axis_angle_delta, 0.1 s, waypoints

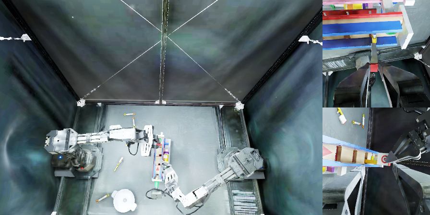R -55 -6 288, 77 49 -41, 40 13 91, 40. L 46 10 275, 5 -51 -86, 99 -6 9, 9. Camera -219 19 1244, 45 -2 -89, 1 -100 2

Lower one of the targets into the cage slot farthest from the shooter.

right position: 0.0 0.0 0.0; rotation: -0.88 0.45 0.14 0.4; gripper: 4.0
left position: 0.0 -0.1 -1.3; rotation: -0.18 -0.73 0.66 0.5; gripper: 0.0
